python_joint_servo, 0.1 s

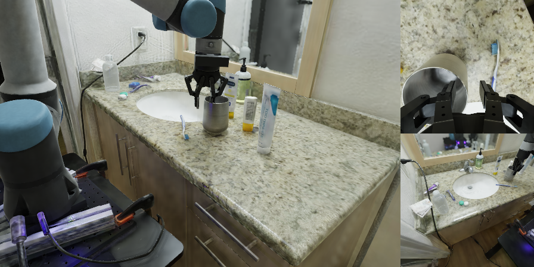R joints -205 -86 115 -117 -89 105, 475 -70 100, -3 3 -100, -76 64 5, 34. Camera -92 -575 379, 66 60 -46, 68 -73 2
arm.servo_j([-3.578, -1.497, 2.015, -2.043, -1.556, 1.833])
arm.gripper.move(0.034)

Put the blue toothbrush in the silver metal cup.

arm.servo_j([-3.573, -1.540, 1.968, -1.958, -1.555, 1.839])
